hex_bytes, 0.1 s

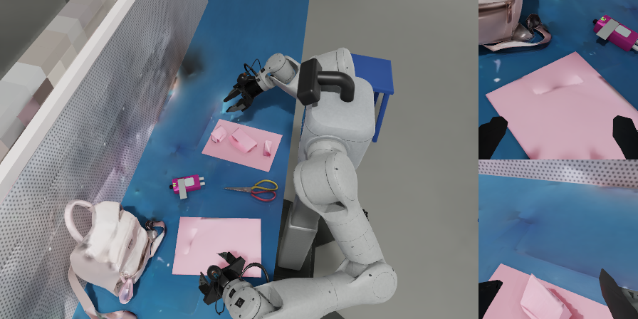R -48 1008 982, -79 59 -16, -11 11 99, 70. L -84 999 329, -46 62 63, 65 -24 72, 74. Camera 1174, 0 82 58, 100 0 0

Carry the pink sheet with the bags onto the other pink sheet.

7EA8007FF8177F681527282583383679C7F17EE1DD
